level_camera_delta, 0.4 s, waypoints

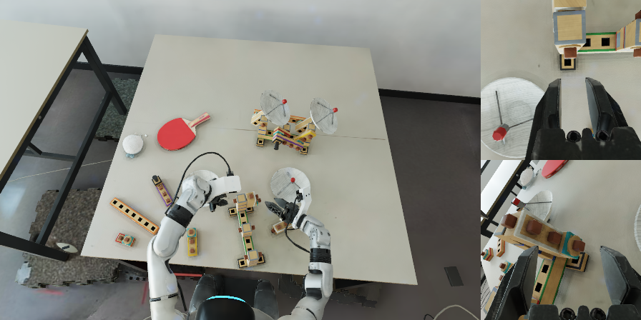R 125 934 331, -73 27 63, 62 65 44, 56. L -40 886 320, 48 88 9, 20 -1 -98, 23. Camera 1050, 1 88 47, 100 -1 0

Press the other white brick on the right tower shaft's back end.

R514505491526476458501 L500500500500500500501
